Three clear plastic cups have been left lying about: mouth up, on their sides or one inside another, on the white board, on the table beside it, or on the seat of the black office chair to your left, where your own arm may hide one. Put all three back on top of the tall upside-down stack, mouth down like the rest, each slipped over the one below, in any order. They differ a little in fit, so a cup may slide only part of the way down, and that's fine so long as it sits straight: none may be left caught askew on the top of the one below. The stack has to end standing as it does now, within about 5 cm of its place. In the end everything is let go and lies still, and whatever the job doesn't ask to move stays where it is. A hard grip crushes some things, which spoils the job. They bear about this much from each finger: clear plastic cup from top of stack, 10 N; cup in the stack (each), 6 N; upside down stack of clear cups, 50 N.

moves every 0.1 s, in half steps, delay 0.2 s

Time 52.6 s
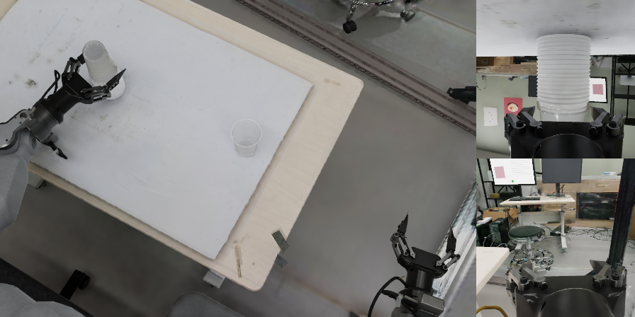C571 R594782320533527590594500466088e530774171 L424788416568501573427500568086e377744282

L482488480
L461478458
L445470441
L455482414502504504495e450468429
L473496394503510506495e459476418
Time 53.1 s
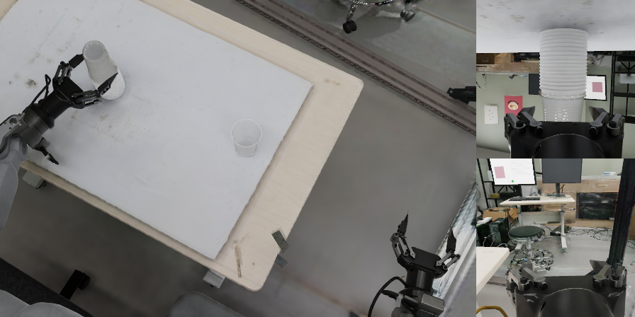C571 R594782320533527590594500466088e530774171 L418784410568501573427500568086e372740277

L523516393499518508495
L568528402495524509500
L609526424493528509500e496500478
L625528442491528509500e506512495
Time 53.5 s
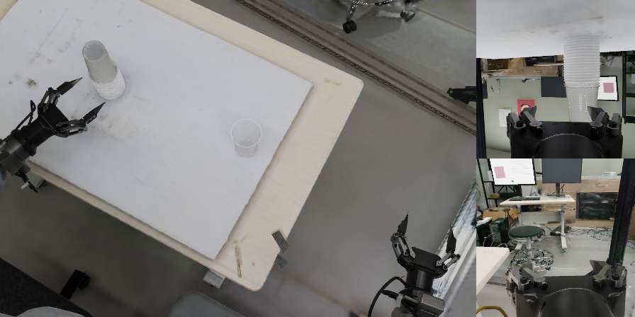C571 R594782320533527590594500466088e530774171 L417785391574504567433496575081e364735265

L632516460493526507500
L637518463493526509500
L637518461493524509500
L637518461493522509500
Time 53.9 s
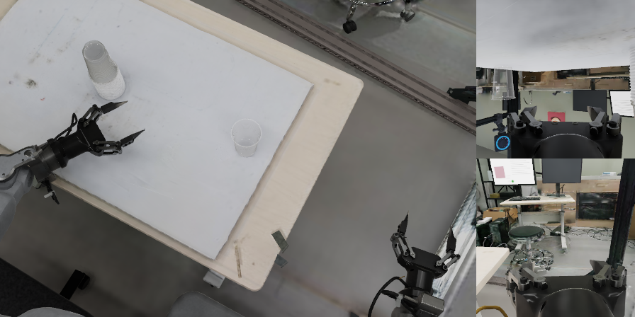C571 R594782320533527590594500466088e530774171 L442792379585514550450497586080e365736265

L634518459493520509500
L632514458495518507500
L615512462495516507500
L599508467497512506500
